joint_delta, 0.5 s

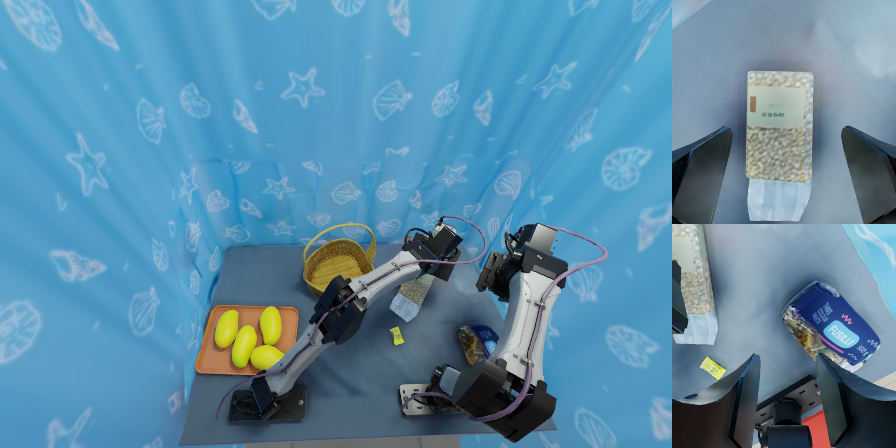R joints -34 70 77 -69 0 0, 206 -370 236, 39 -26 -89, -56 -83 0, 46. L joints -58 139 133 -40 -15 -18, 357 -266 138, 58 -42 -70, -56 -83 3, 87. Camera -122 57 893, 66 -2 -75, -3 -100 1

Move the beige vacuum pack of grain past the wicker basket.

done
